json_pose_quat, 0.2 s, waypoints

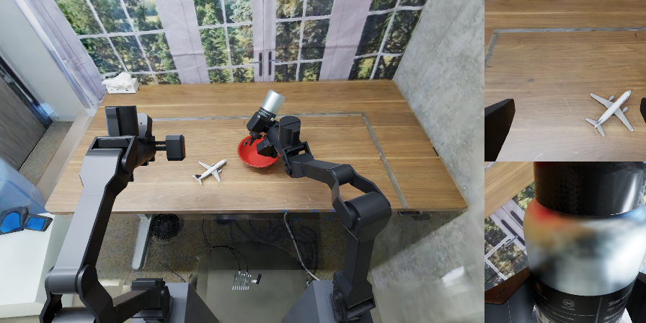R 537 -63 203, 94 32 -13, -17 75 64, 50. L 351 248 288, 77 0 -63, 0 -100 0, 86. Camera -112 6 795, 62 1 -79, -1 -100 -3
{"right": {"position": [0.537, -0.063, 0.203], "rotation": [0.575, 0.138, 0.738, 0.326], "gripper": 0.050}, "left": {"position": [0.351, 0.248, 0.288], "rotation": [0.001, 0.903, -0.002, 0.429], "gripper": 0.086}}

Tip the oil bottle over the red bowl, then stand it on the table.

{"right": {"position": [0.536, -0.061, 0.205], "rotation": [0.578, 0.135, 0.737, 0.325], "gripper": 0.044}, "left": {"position": [0.351, 0.247, 0.288], "rotation": [0.001, 0.904, -0.002, 0.428]}}
